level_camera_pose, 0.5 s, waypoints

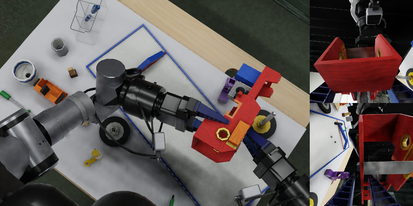R 203 1013 184, -66 14 74, -1 -99 17, 30. L 152 974 184, 91 -8 -41, 3 99 -12, 83. Camera 1197, 0 97 24, 100 0 0
R551753296434514574499401517030 L538744296591492459503599488083

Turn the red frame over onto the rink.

R550754297434514574499401517000 L538744296591493459503599488042
